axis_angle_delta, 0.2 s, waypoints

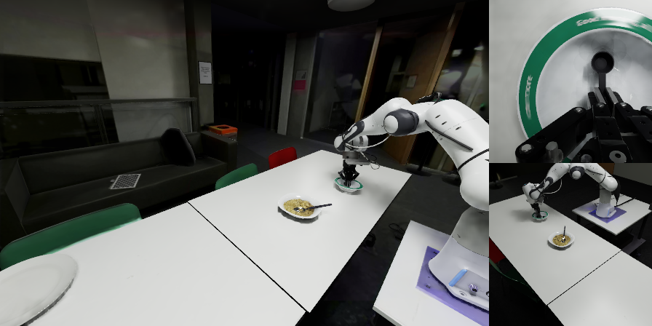R 496 -415 33, -21 18 -96, 70 71 -2, 6. Camera 154 828 609, 67 -64 -38, -68 -73 3

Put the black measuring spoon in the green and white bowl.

position: 0.3 0.0 0.2; rotation: 0.45 -0.65 0.62 0.9; gripper: 0.0
